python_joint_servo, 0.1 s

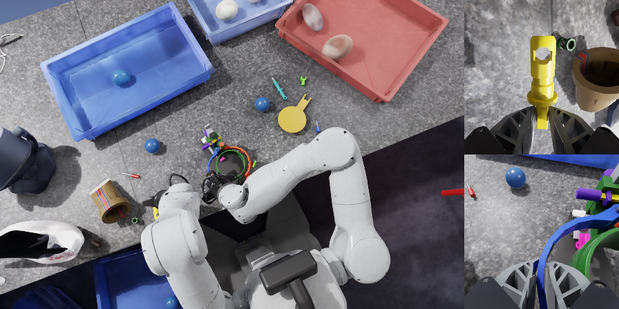R joints 18 -76 -27 -119 148 -11 -63, 388 68 161, 59 19 -79, 30 -95 0, 8. L joints 134 93 -92 -116 14 -7 -27, 411 291 115, 32 44 -84, 15 85 51, 11. Camera 191 77 1257, 22 -10 -97, -41 -91 0
right.servo_j([0.321, -1.331, -0.478, -2.081, 2.591, -0.187, -1.099])
right.gripper.move(0.008)
left.servo_j([2.331, 1.616, -1.604, -2.031, 0.239, -0.119, -0.472])
left.gripper.move(0.011)

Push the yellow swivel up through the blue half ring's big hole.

right.gripper.move(0.000)
left.servo_j([2.317, 1.606, -1.594, -2.028, 0.225, -0.127, -0.472])
left.gripper.move(0.000)
